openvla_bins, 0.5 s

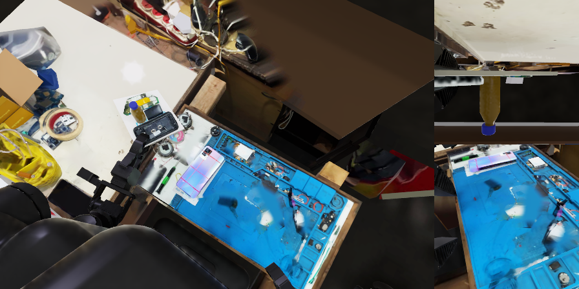R 142 324 680, -35 -29 89, 42 80 43, 53. L -220 -17 836, 39 -87 31, 1 -33 -94, 18. Camera 856, 0 -29 -96

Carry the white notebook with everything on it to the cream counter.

128 128 128 128 128 128 140 104 84 145 124 112 87 0
